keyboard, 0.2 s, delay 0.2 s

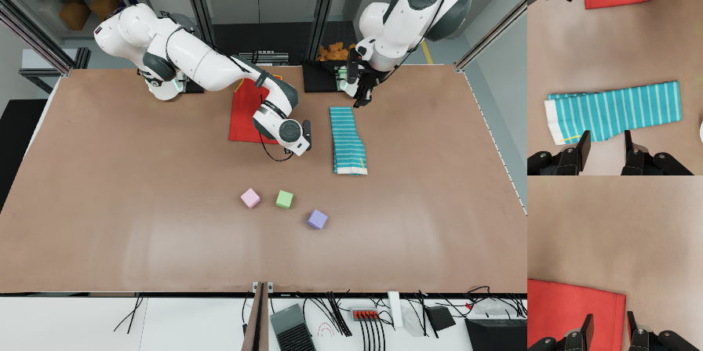R 94 868 486, 7 90 42, 7 42 -91, 40. L 352 655 534, -1 100 0, 16 0 99, 39. Camera 937, -1 94 33, 100 2 0

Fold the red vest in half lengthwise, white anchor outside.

R> r5 s2 L> a2 f1 w3
